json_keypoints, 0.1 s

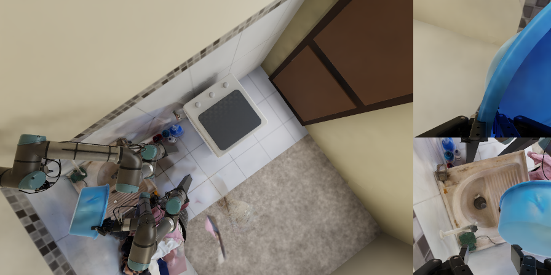R 420 -288 586, 19 13 -97, 8 99 15, 62. L 456 84 409, 83 -47 31, 6 -47 -88, 9. Camera -420 -67 1495, -3 -5 -100, -90 43 1
{"right": {"points": [397.2, -303.9, 702.4, 417.2, -328.7, 579.6, 423.6, -247.6, 591.8]}, "left": {"points": [357.1, 140.5, 371.7, 457.2, 77.3, 396.2, 455.4, 91.1, 422.0]}}

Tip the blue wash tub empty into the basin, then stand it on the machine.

{"right": {"points": [397.3, -303.8, 702.4, 417.2, -328.5, 579.6, 423.5, -247.7, 591.7]}, "left": {"points": [350.4, 162.4, 417.7, 453.0, 99.7, 423.9, 454.2, 106.7, 442.6]}}
